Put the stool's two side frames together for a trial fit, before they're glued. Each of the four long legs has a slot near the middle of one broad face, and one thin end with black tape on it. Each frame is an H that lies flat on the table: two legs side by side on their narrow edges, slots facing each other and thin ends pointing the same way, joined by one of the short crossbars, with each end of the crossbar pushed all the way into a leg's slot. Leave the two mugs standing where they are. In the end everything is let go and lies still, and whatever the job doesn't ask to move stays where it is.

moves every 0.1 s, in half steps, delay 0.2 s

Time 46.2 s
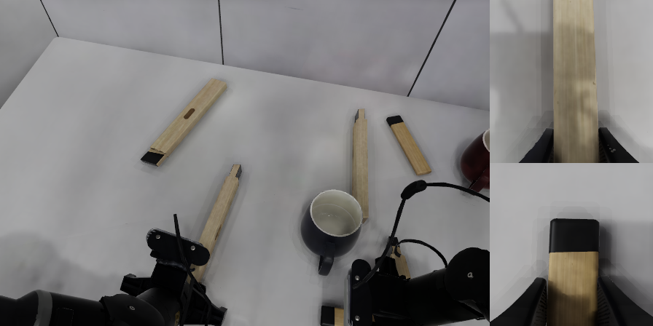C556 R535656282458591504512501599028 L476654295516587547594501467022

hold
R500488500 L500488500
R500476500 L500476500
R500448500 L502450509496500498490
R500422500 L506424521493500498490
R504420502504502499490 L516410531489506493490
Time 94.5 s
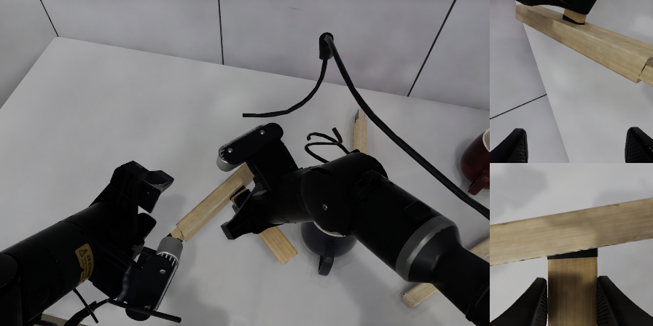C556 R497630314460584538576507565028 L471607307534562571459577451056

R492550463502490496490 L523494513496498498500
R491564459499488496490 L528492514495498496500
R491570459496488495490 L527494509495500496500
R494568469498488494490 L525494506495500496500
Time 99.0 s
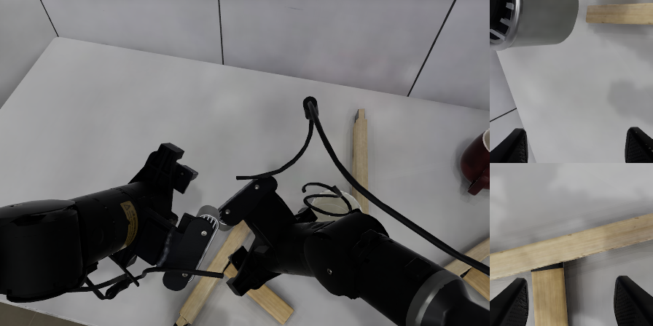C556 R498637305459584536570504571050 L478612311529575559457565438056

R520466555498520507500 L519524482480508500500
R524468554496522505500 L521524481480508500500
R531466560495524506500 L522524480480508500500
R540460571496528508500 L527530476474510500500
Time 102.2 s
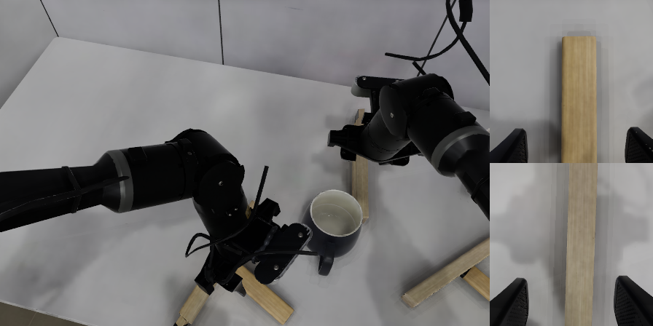C556 R548640343504594534599500488050 L501641295523596481437500423056

R511488504 L500496490
R511488504 L500496490
R509488505 L500496490
R509488505 L499498493
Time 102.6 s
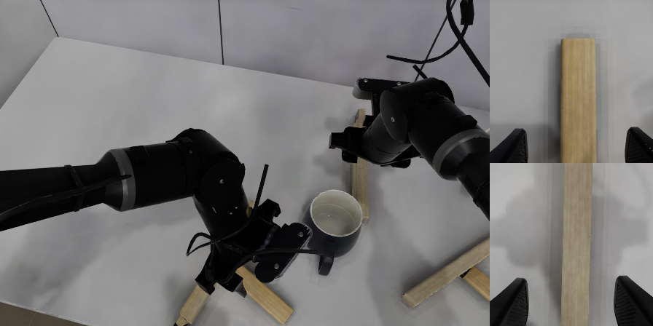C556 R548640343504594534599500488050 L501641294523595480436499423056

R508490504 L499498496
R505494504
R504498502
hold
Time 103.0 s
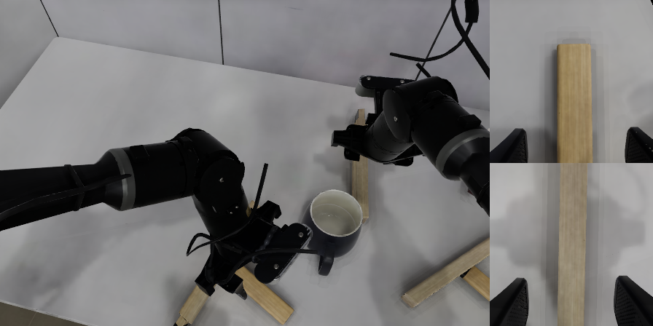C556 R549639343505593536599500487050 L501641294523595478436498423056

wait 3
R499512506
R500524510500502500500
R501542517
R502558522
R502562519
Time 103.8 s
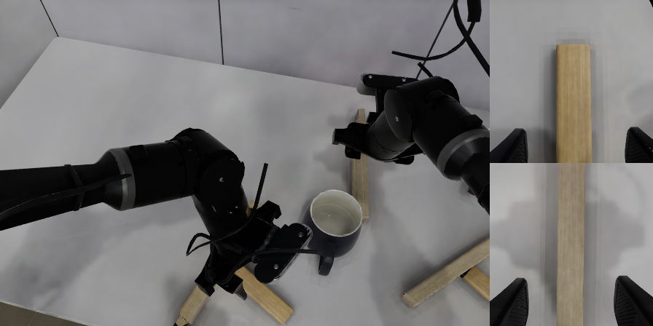C556 R549639345505593537599500487050 L501641293523595478436498423056

R503546513
R501538512
R500532510
R500532510497502500500
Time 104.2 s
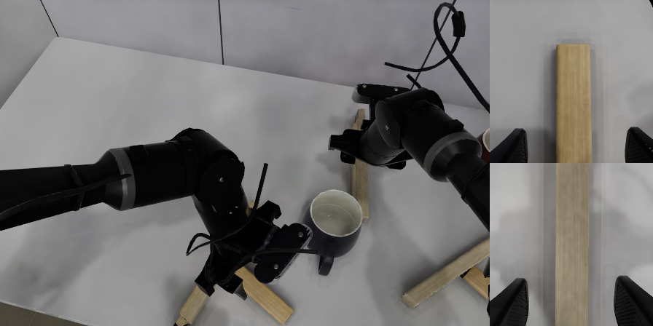C556 R550647347505593537599500486050 L501641293523595478436498423056

R502530509
R502526509
R501520512
R501518512
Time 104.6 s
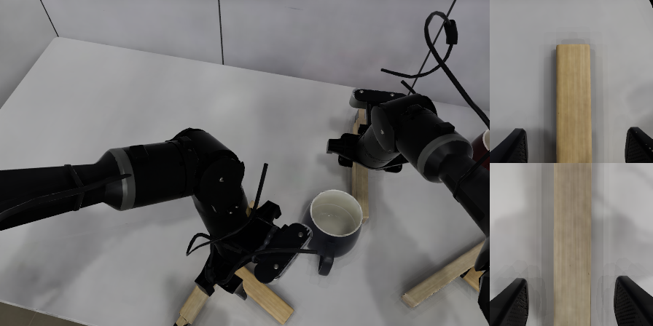C556 R550651348506593536599500486050 L501641293523595478436498423056

R501518512
R500512510
R499508508
R499506506501500502460
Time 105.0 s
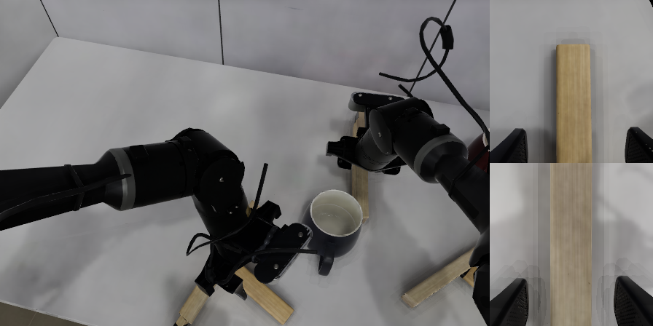C556 R550654349506593535599500485050 L501641293523595478436498423056

R499504506501500502460
R499504506500500500463
R500506503500500500480
R498506501500500500480
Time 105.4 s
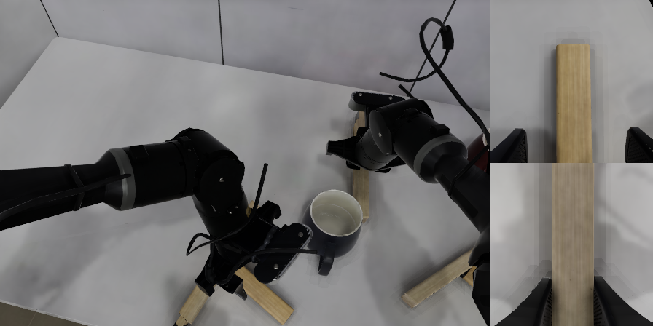C556 R550654349505593536599500485021 L501641293523595478436498423056

R500504500498500501480
R500504500
R500504500
R499504498
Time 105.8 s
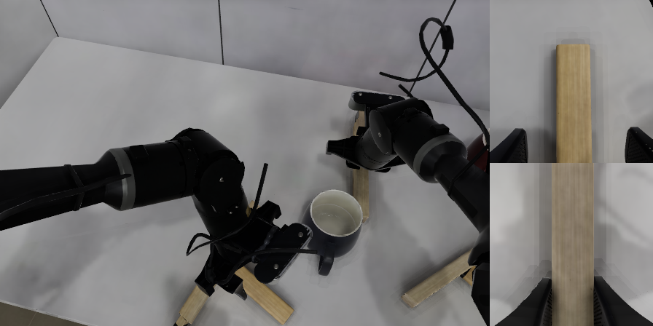C556 R550654350505593537599500485021 L501641293523595478436498423056

R499504498
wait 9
R506500498499494498490
R512498496499486498490
R526496495499472498490
R536494495500462500490
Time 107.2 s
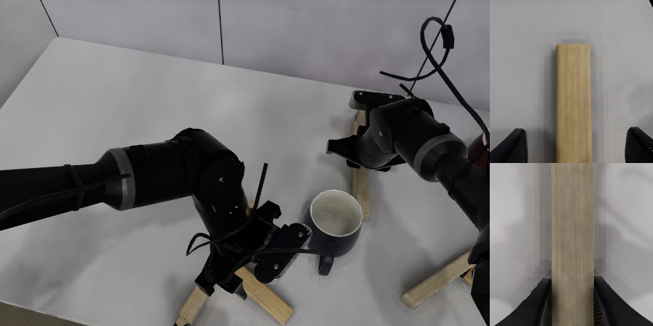C556 R551654350505593537599500487021 L501641293523595478436498423056

R546496494500456500490
R549498495500454500490
R546500497499456498490
R543502500499458498490
